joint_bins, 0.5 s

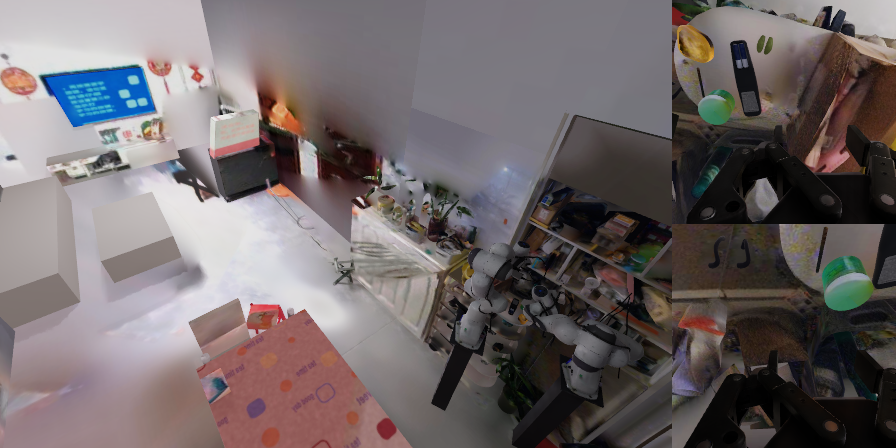R joints -16 -61 93 -160 44 148 58, 308 -44 150, 58 -26 -77, 43 90 2, 75. L joints -25 -33 5 -163 6 137 -10, 345 177 219, 13 -4 -99, 27 96 0, 64. Camera -1488 495 1805, 70 38 -61, 48 -88 0

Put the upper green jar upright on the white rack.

132 127 124 126 128 126 127 217 128 128 128 128 128 128 128 185
